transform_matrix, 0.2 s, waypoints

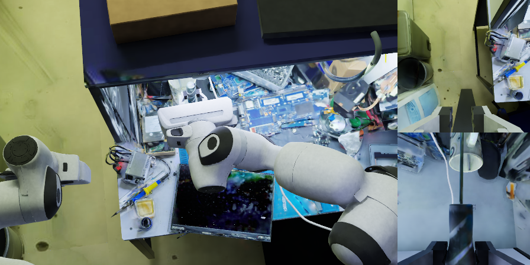R 556 27 311, 98 12 -16, -12 99 1, 26. L 335 394 303, 0 3 -100, 1 -100 -3, 19. Camera 10 44 1548, 33 -2 -94, -7 -100 0
right matrix: -0.156 -0.116 0.981 0.556 -0.013 0.993 0.115 0.027 -0.988 0.005 -0.156 0.311; gripper: 0.026
left matrix: 1.000 0.005 -0.003 0.335 0.005 -1.000 0.026 0.394 -0.003 -0.026 -1.000 0.303; gripper: 0.019

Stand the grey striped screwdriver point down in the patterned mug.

right matrix: -0.143 -0.153 0.978 0.575 -0.019 0.988 0.152 0.046 -0.990 0.004 -0.144 0.294; gripper: 0.000
left matrix: 1.000 0.005 -0.002 0.335 0.005 -1.000 0.027 0.394 -0.002 -0.027 -1.000 0.302; gripper: 0.020
